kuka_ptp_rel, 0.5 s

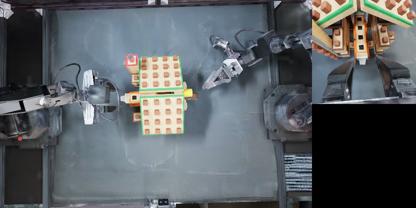R joints -60 30 51 90 89 -84, 99 -156 81, -51 86 -2, -7 -2 100, 45. L joints 18 -26 55 -41 20 50, 58 137 147, -1 -73 -69, -100 0 2, 41. Camera -8 15 856, 7 1 -100, -3 -100 -1

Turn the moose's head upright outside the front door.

R: PTP_REL {A1 0.11, A2 0.03, A3 -0.05, A4 0.14, A5 -0.02, A6 0.02}
R: GRIP(45.2)
L: PTP_REL {A1 0.45, A2 -3.00, A3 -2.25, A4 6.14, A5 4.64, A6 -6.53}
L: GRIP(42.6)
